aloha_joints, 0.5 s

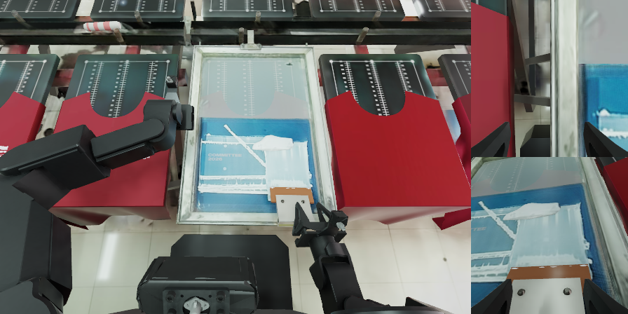R joints 17 50 59 -145 -26 -69 8, 223 -215 110, 91 9 -42, 2 -99 -17, 55. L joints 58 -31 -77 102 60 68 -69, 488 140 92, 41 -1 -91, -2 -100 0, 58. Camera 127 -28 711, 36 0 -93, 0 -100 0
[1.019, -0.535, -1.352, 1.789, 1.043, 1.184, -1.206, 0.58, 0.304, 0.879, 1.026, -2.536, -0.453, -1.199, 0.144, 0.55]

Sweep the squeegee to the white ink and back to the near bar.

[1.023, -0.535, -1.356, 1.790, 1.050, 1.186, -1.203, 0.60, 0.374, 0.855, 1.002, -2.534, -0.424, -1.182, 0.116, 0.55]
